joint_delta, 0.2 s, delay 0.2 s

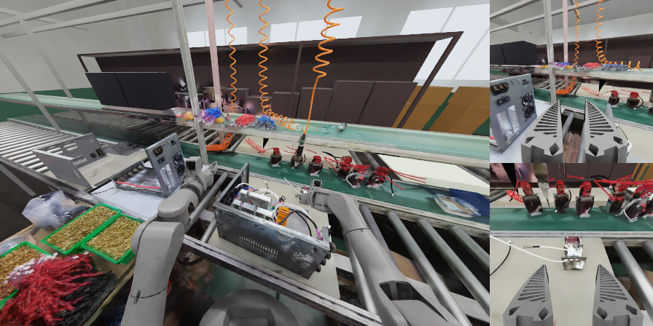R joints -45 -18 0 -102 47 -56 -41, 639 -356 72, 67 -22 -71, -32 -95 -1, 119. L joints 67 -1 5 -147 3 49 3, 602 202 353, 98 0 -18, 0 -100 0, 59. Base. Camera 49 24 717, 84 0 -55, 0 -100 0

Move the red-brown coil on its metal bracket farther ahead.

R519492485551484531529500 L500500500500500500500501 B500500500
